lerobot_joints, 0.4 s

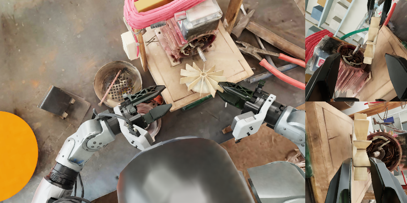R joints 31 -38 -25 -33 -16 -34 30, 192 -170 117, 75 58 -33, 50 -16 85, 19. L joints -29 49 -37 -15 8 -34 -20, 209 -36 133, 15 -99 1, -52 -9 -85, 57. Camera 114 22 670, 18 -6 -98, -31 -95 0
{"right_j1.pos": 31.4, "right_j2.pos": -38.2, "right_j3.pos": -25.3, "right_j4.pos": -33.1, "right_j5.pos": -16.1, "right_j6.pos": -34.2, "right_j7.pos": 30.1, "right_grip.pos": 23, "left_j1.pos": -28.6, "left_j2.pos": 48.6, "left_j3.pos": -37.1, "left_j4.pos": -14.8, "left_j5.pos": 8.1, "left_j6.pos": -34.2, "left_j7.pos": -19.5, "left_grip.pos": 70}

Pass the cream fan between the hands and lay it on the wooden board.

{"right_j1.pos": 32.6, "right_j2.pos": -29.4, "right_j3.pos": -28.8, "right_j4.pos": -30.0, "right_j5.pos": -32.7, "right_j6.pos": -40.5, "right_j7.pos": 21.0, "right_grip.pos": 0, "left_j1.pos": -28.6, "left_j2.pos": 48.6, "left_j3.pos": -37.1, "left_j4.pos": -14.8, "left_j5.pos": 8.1, "left_j6.pos": -34.2, "left_j7.pos": -19.5, "left_grip.pos": 70}
